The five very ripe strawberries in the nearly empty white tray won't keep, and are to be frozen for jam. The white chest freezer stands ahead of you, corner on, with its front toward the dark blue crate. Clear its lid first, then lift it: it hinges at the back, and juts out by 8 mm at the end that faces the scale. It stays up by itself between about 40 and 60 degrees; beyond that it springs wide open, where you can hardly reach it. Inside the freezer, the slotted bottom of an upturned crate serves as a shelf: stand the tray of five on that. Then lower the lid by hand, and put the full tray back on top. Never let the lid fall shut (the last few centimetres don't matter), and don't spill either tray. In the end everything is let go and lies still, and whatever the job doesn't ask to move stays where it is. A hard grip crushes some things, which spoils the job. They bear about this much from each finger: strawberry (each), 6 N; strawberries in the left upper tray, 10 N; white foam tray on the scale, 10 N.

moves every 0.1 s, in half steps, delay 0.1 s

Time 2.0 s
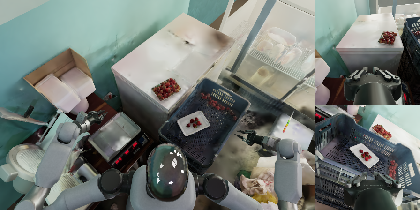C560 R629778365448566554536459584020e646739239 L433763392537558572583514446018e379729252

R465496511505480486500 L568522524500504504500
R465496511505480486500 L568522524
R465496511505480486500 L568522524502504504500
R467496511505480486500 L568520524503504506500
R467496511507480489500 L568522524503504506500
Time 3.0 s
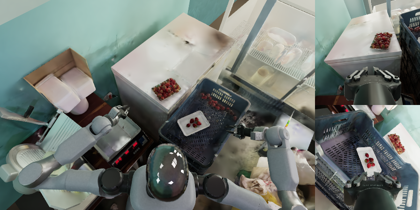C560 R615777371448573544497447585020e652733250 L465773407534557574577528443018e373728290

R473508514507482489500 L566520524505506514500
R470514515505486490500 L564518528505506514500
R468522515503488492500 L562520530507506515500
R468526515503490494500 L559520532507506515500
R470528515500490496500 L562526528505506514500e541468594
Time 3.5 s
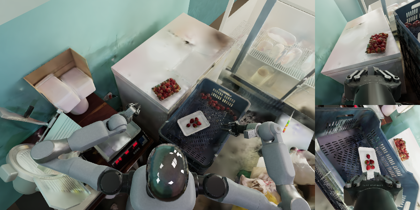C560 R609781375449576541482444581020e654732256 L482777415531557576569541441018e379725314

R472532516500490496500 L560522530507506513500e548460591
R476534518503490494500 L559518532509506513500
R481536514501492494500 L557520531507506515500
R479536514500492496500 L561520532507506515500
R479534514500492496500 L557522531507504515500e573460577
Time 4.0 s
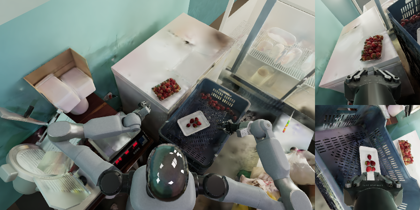C560 R604788379450577539474444578020e655731262 L498782422529555578560553440018e392719337

R481536514500492496500 L559524532507504513500e580452574
R485530515502494496500 L557516535509506515500
R489528511500494496500 L557520535509506515500
R489522507 L557520535509504513500
R491520507500496498500 L557524533507504515500e592462549
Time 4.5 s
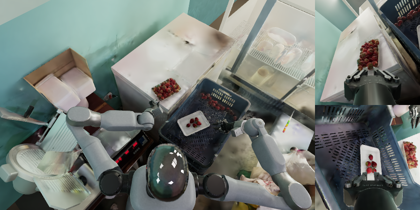C560 R600796382451579537468444576020e657730268 L514787429527553580550564441018e411712354

R493516507 L557522533507504515500e600450543
R493514505500498498500 L557510539511506515500
R495512506 L553520539509506515500
R496512504500498498500 L553528537509506515500e596482527
R498508502 L530522523505502511500e575468513
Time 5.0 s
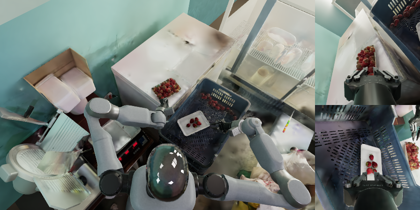C560 R599799384451579537465444575020e657730270 L530793437525551582538573443018e432707364

R498506502 L518518526
R498506502 L515524530
R498506502 L518534526
R500504502 L509520515e532492503
L503516512e528488501
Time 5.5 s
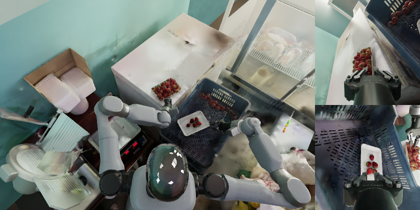C560 R598800384451579537465444575020e657730271 L535799442524551583535575444018e445707367

R500504502 L503514514
R498504502 L501520514
R498504500500498500500 L501518510
L501514506
L501512506
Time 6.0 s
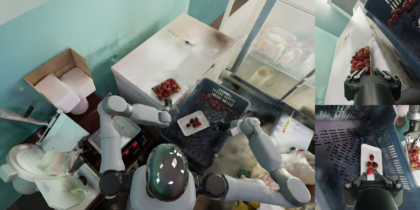C560 R598800385451579536464444575020e657730272 L536803444524550583535575444018e449707368

R500502502 L501514506
L501512506
L501512506
L504508504
L502506502
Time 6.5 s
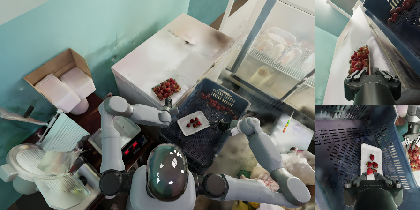C560 R598801385451579536464444574020e657729272 L536806446524550583535575444018e450709368

hold
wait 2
L502502504
L503504506
L503504506
L503504506
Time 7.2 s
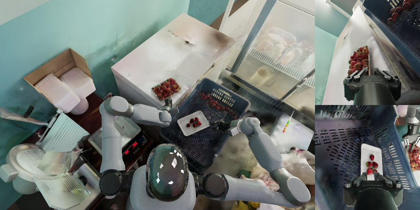C560 R598801385451579536464444574020e657729272 L537806446524550583535575444018e451709369

L503504508
L501504508500498500500
L501504508
L503504508
L503502508
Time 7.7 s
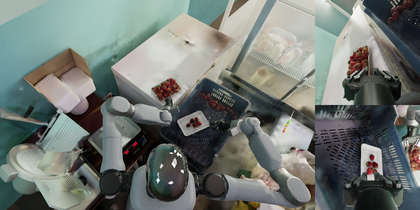C560 R598801385451579536464444574020e657729272 L537807448523550583536575445018e452710369

L503502508500498500500
L503504508
L503502506
L503502506
L505504509500498500500
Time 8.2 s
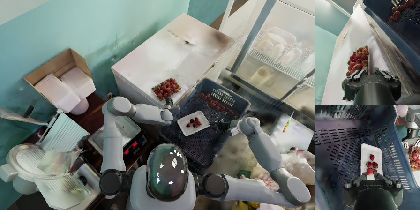C560 R598801385451579536464444574020e657729272 L538808450522550583536575445018e453711369

L503504506
L503502508
L503502510
L503502506e500514502
L503502506500498500500e500516502
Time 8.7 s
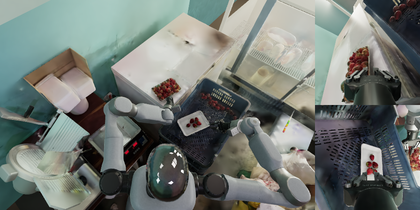C560 R598801385451579536464444574020e657729272 L539809452522550584536575445018e455713370

L501504508
L501502508
L503502508
L503504508500498500500
L501502506
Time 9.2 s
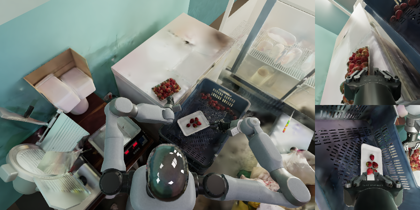C560 R598801385451579536464444574020e657729272 L540810453521550584537575445018e455715370

L501504506
L503504510
L501504508
L501502508
L501504508
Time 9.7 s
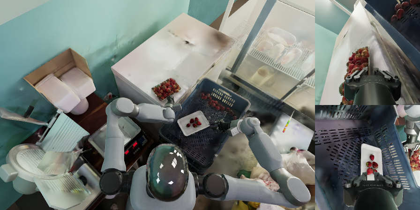C560 R598801385451579536464444574020e657729272 L540811455520550584537575446018e457716370

L501504506
L499504508
L501506508
L499504508
L499504510
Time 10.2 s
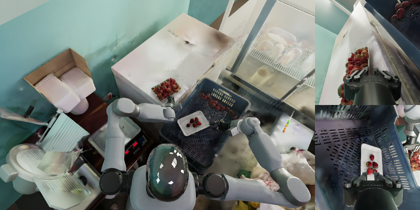C560 R598801385451579536464444574020e657729272 L541812457521551584537575445017e458717371

L499504512
L497504510
L497506510
L497508510
L500500500
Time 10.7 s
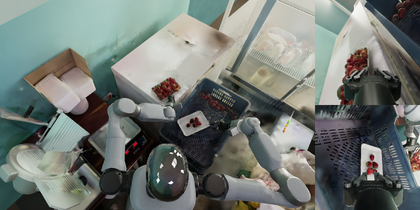C560 R598801385451579536464444574020e657729272 L542813459521550584537575446017e459718371

L500500500
hold
hold
L500498502500500500483
L500496504500500500483
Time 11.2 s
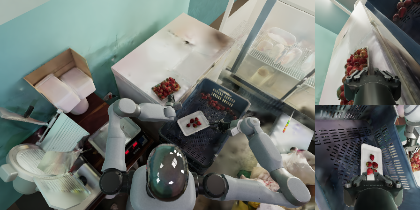C560 R598801385451579536464444574020e657729272 L541813459520550584538575446014e459718371

L500498500500502500490
L502500496
L502492496
L502484496
L502468498
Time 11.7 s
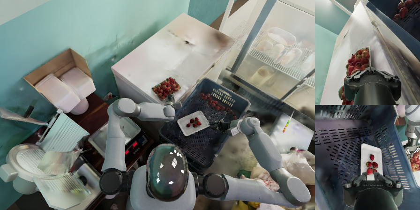C560 R598801385451579536464444574020e657729272 L541812459521550584537575446004e458717371

L500450502
L501428508
L501414512
L503438510
L501466508
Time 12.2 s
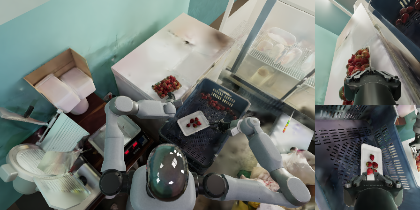C560 R598801385451579536464444574020e657729272 L541802459521552583537575444004e456710369

L500488504
L497488508
L497486508
L497486508
L499488508
L501490506
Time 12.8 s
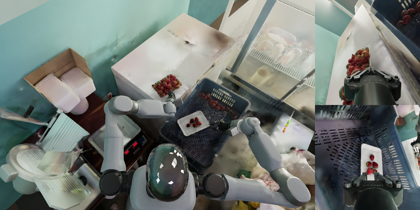C560 R598801385451579536464444574020e657729272 L541800459521551583537575445004e456709369

L500492504
L500492504
L500496502
hold
hold
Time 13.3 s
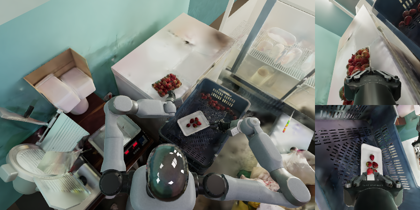C560 R598801385451579536464444574020e657729272 L541799459521550584537575446004e455708369

hold
L480502482
L459502462
L448506449
L453510443
L453510441
L453508443
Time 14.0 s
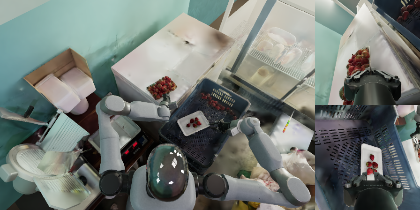C560 R598801385451579536464444574020e657729272 L531799451521550584538576446004e445706367

L453508443e467472485
L453508443e471468483
L451508445
L449510445
L451508443
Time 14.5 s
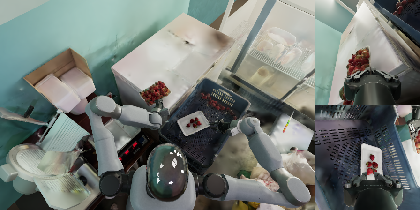C560 R598801385451579536464444574020e657729272 L518799439521550584538576446004e435701363

L451508443
L451508445e468478479
L451508445e470478479
L451506445
L449510443
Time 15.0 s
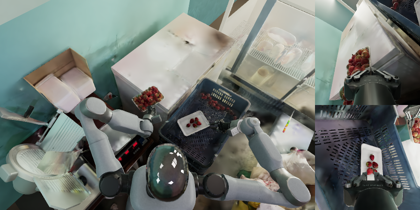C560 R598801385451579536464444574020e657729272 L505799427521549584537576446004e425697358

L451514443
L451514443
L451514445
L451516445
L451518445498502500497
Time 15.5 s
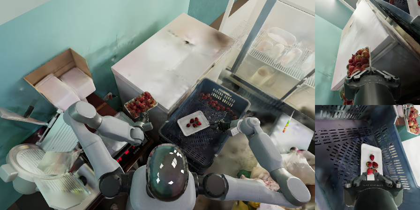C560 R598801385451579536464444574020e657729272 L492801415521549584537576446004e414697351

L451520443496504500497
L451522445496504500497
L451524445498504500497e446512457
L451528445498504500497e446516455
L449530443496504500497
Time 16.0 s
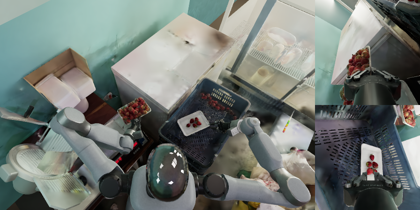C560 R598801385451579536464444574020e657729272 L480805404524549584535576446004e403698342

L451528445496504500497
L451528447496504500497
R498512502 L453528447496504500497
R498524504 L451528447496504502497
R498532502 L451528447e472500459
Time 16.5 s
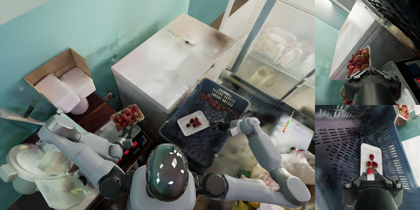C560 R598802385451579537464443574020e657729272 L467810392528549583533576444004e394698332

R500532502500500498500 L451528447496504500497e475500462
R500532502 L453528445
R498532502 L448526449498504500497
R498532502 L446526451
R498532502 L444528453498502502497
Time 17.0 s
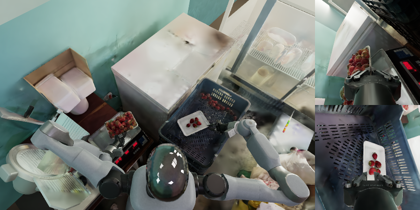C560 R597809386452579537463443574020e657729275 L456816380532549581531575442004e390697326

R498530504500502498500 L448530453498504502497
R498528504 L448532453498504502497
R494526501 L457548462
R494528501 L467560469
R496526504 L484550482
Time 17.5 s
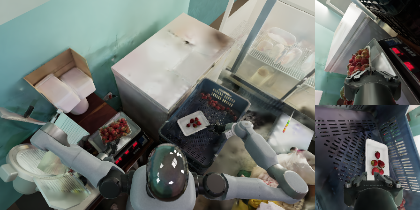C560 R597816387452579538463443574020e658729277 L445824371534549580529576441004e388700325

R496524502 L493538493
R496520502 L500526498
R498518502 L498524496
R498514502 L501518492498502500514
R500512502 L501514488498500500511
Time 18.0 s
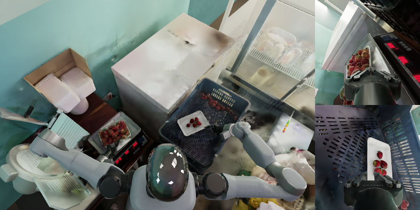C560 R595821388452580537463443574020e658730280 L444831370534549580528576441005e384709321

R500510502 L498506480496500500508e497500492
R500508502 L491498471e502490498
R500508500 L489490465
R500508500 L490484461
R500506500e499492508 L493474465
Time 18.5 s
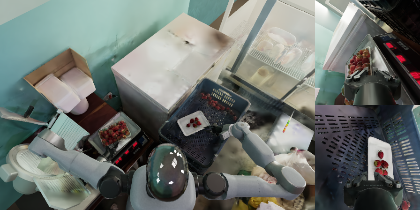C560 R595822389452580537463443574020e658730281 L442828367535548580528576442013e384707321

Re499490508 L495472469
R500498504 L498476476
R500498504 L496482478
L498486480e505478492
L498490482e499482484
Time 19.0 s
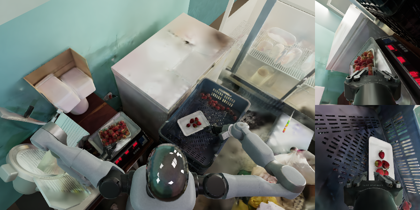C560 R595823388452580537463444574020e658729282 L441821363535549580528576442013e389699325

L497494484
L497496484
L497496486
L499498486e499490488
R500502500 L499498486e496490484
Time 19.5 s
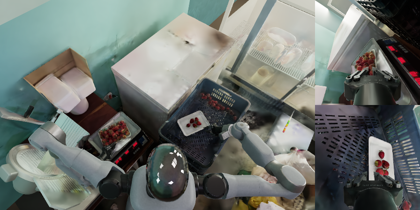C560 R595823389453580537463444574020e658729282 L440817361535549580528576441013e390695324

L497500486
L499504488
L501506490
L499506490
L499506490
L499508490
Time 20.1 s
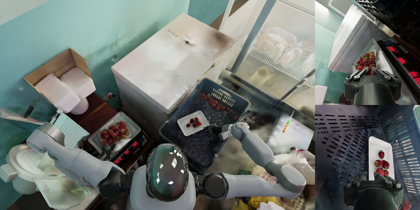C560 R595824389452580537463444574020e658729282 L440816361535549580528576441013e390693322

L499506492
L499506494
L500504496
hold
hold
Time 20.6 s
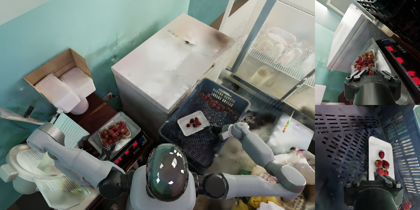C560 R595824389453580537463444574020e658728283 L440817360534550579528575440013e390693322

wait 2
R498504504
R493506505
R494508503
R496510502
R496510502
R494510503
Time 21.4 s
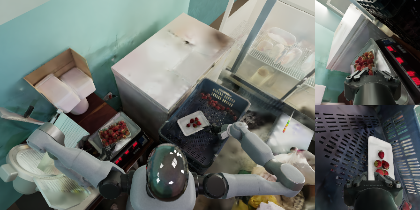C560 R594825390452580537463443574020e658728285 L440817360534550579528575440013e390693322

R494510503
R496512504
R496512504
R496512504
R494512503
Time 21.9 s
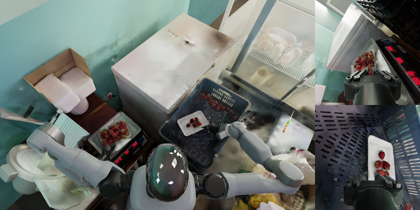C560 R592827391452580538463443574020e657728287 L440817360534550579528575440013e390693322

R496512502
R494510501
R496510504
R494512503
R496512504
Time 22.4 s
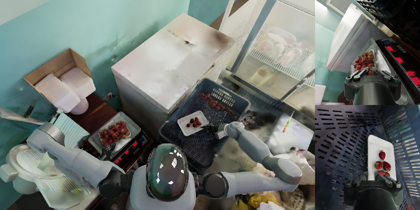C560 R591829392452580538463443574020e657728290 L440817360534550579528575440013e390693322

R496512502
R496512504
R494512503
R494512503
R494510501
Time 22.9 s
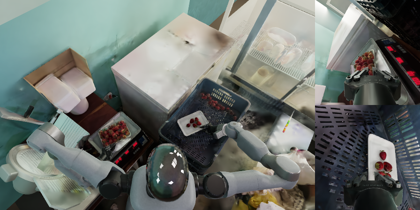C560 R589832393452580538463443574020e657728293 L440817360534550579528575440013e390693322

R496512502
R496514502e496490520
R500500500500500500500
R500500500
hold
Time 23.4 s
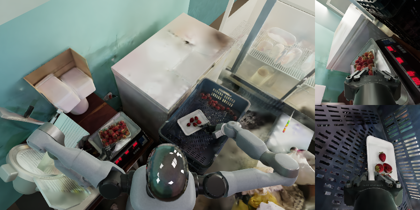C560 R588832395452579538464442573019e656727296 L440817360534550579528575440013e390693322

hold
hold
hold
R502502496498494500495
R503504494498486500495
R504504498498490500494
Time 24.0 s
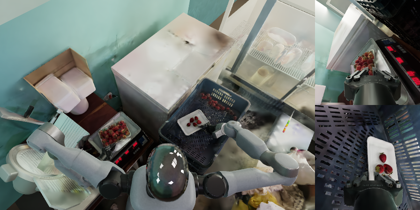C560 R588833394451579536461443573017e656727296 L440817360534550579528575440013e390693322

R504502502500498500494
R502500502500500500495
hold
hold
hold
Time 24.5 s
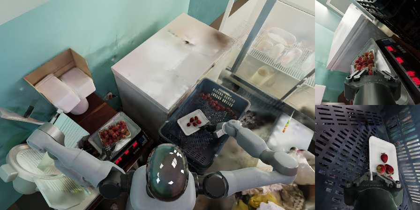C560 R588833395450580534459443572009e656727298 L440817360534550579528575440013e390693322

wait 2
R500496500502500502500
R500492500504500504500
R502488500508500505500
R502488498507500507500
R499484494507500507500
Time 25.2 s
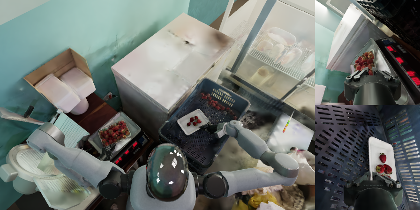C560 R588831395448577537461440570009e656727295 L440817360534550579528575440013e390693322

R501480494507500507500
R500472496507500507500
R502468498509500507500
R500460500511500509500
R500460498511500509500
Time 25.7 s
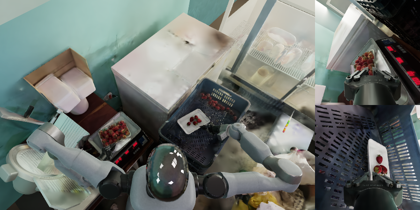C560 R589825394443571542465433565009e657728289 L440817360534550579528575440013e390693322

R500454500511500509500
R498452500509500509500
R498448500507500507500
R498450500
R500468500
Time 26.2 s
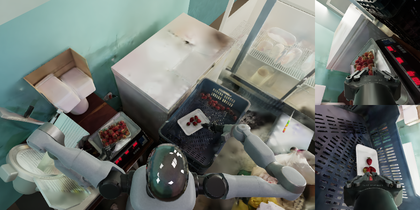C560 R589815394439564546469427561009e658729281 L440817360534550579528575440013e390693322

R498486500
hold
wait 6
R510518499491498487509
R520536498480496474509
R518534506486496477510
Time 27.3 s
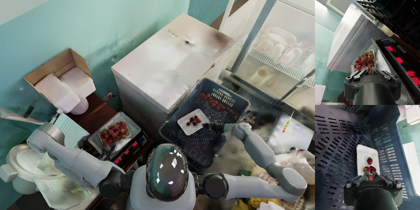C560 R590815393442570543464432564013e658729280 L440817360534550579528575440013e390693322

R515528507493498487505
R516530501495500491500
R510520501496500496500
R506516501
R506518501
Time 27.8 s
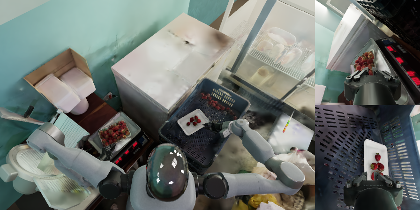C560 R593820394449577538457439566020e657727286 L440817360534550579528575440013e390693322

R506520499
R506516499
R506514499
R506514501
R504516500
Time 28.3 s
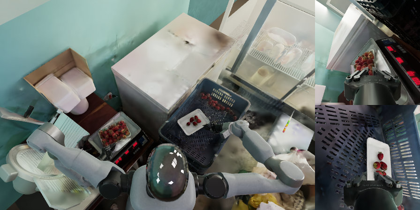C560 R594824393449577538457439567020e657727287 L440817360534550579528575440013e390693322

R502512500
R502506500
hold
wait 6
R493510505498498498500
R489518511
